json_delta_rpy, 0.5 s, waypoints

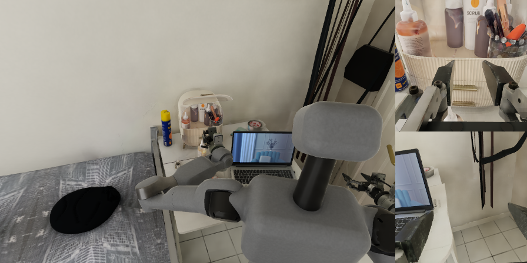R 416 -338 215, 92 25 -29, 25 -97 -3, 88. L 599 372 212, 90 39 -20, 40 -92 -1, 33. Camera -441 213 1046, 77 16 -62, 20 -98 0

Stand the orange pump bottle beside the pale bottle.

{"left": {"position": {"x": 19.0, "y": 99.2, "z": 34.4}, "rotation": {"roll": 1.9, "pitch": -5.6, "yaw": 16.1}}}
